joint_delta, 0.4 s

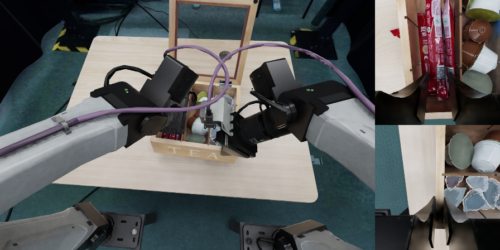R joints 19 79 53 -52 -39 -60, 204 -72 100, -6 65 -76, 99 -8 -14, 12. L joints -36 83 55 -33 -14 -25, 275 66 94, 53 -7 -85, -13 -99 0, 31. Camera 60 -3 560, 41 6 -91, 7 -100 -3

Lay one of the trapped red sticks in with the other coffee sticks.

R500500500500500500488 L502478562415505509499
